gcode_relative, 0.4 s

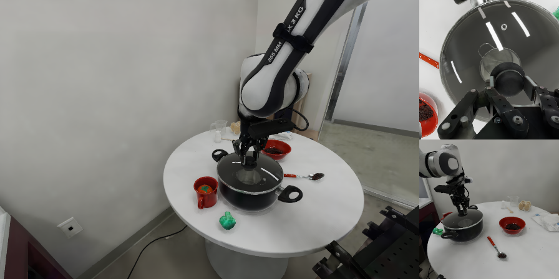R 526 96 153, -1 1 -100, 6 100 1, 45. Camera 137 403 501, 82 -33 -47, -40 -91 -7

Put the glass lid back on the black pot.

G91 G1 X0.0 Y0.7 Z1.4 A0.0 B0.1 C0.1 S69.9
